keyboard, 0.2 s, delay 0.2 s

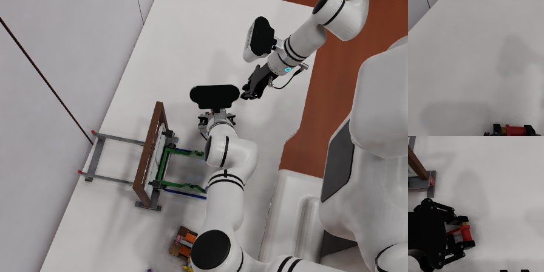R 108 888 476, -41 91 0, 21 10 97, 18. L 29 914 420, -4 81 59, 100 1 5, 33. Camera 949, 0 93 37, 100 0 0

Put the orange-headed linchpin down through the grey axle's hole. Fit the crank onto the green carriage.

R> a3 f1 s1 i3 q4 j2 x1 L> a1 f6 x33
